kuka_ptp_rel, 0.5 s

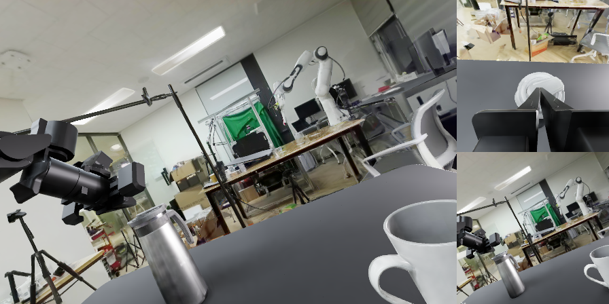R joints 10 117 118 -34 1 0, 576 99 273, 82 13 -56, 16 -99 0, 0. Camera 210 -305 278, 94 35 0, 32 -84 -44

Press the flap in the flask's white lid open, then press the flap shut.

PTP_REL {A1 0.09, A2 1.90, A3 1.09, A4 0.85, A5 0.05, A6 0.05}
